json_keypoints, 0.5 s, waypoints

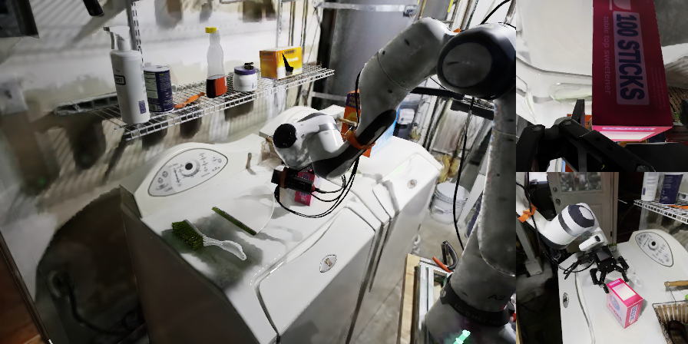R 502 -309 118, -2 -73 -68, 100 -4 1, 85. Camera 255 665 673, 36 -79 -50, -90 -43 4
{"arm": {"points": [504.5, -220.8, 200.2, 449.1, -306.4, 117.9, 554.0, -310.8, 118.9]}}

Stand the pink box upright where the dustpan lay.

{"arm": {"points": [501.2, -186.1, 265.0, 445.4, -271.7, 183.1, 550.0, -276.5, 183.8]}}
